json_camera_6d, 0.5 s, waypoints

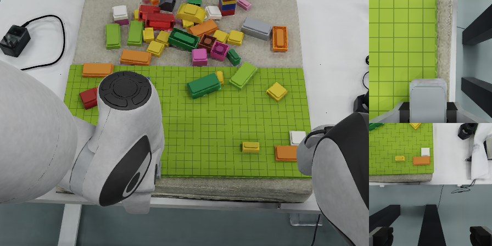R 238 71 567, -1 48 87, 100 4 -2, 78. L -77 86 816, 0 46 89, -2 89 -46, 31. Camera 786, 0 -46 -89
{"right": {"position": [0.238, 0.071, 0.567], "rotation": [0.044, -0.874, 0.484, 0.999, 0.042, -0.015], "gripper": 0.078}, "left": {"position": [-0.077, 0.086, 0.816], "rotation": [1.000, 0.015, -0.010, -0.018, 0.888, -0.460], "gripper": 0.031}}

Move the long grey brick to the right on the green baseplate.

{"right": {"position": [0.238, 0.071, 0.567], "rotation": [0.044, -0.874, 0.484, 0.999, 0.042, -0.015], "gripper": 0.078}, "left": {"position": [-0.077, 0.086, 0.816], "rotation": [1.000, 0.010, 0.000, -0.009, 0.888, -0.459], "gripper": 0.051}}
